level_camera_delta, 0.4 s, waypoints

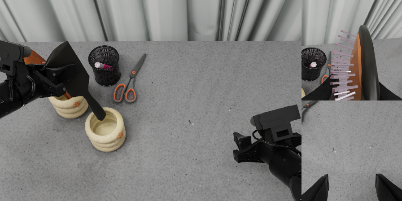R 217 652 269, -23 70 68, 96 4 29, 54. L -186 552 378, 58 40 71, 81 -34 -47, 26. Camera 861, -1 88 48, 100 1 0

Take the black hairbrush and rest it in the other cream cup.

R510506505500504496501 L499498501500500500474
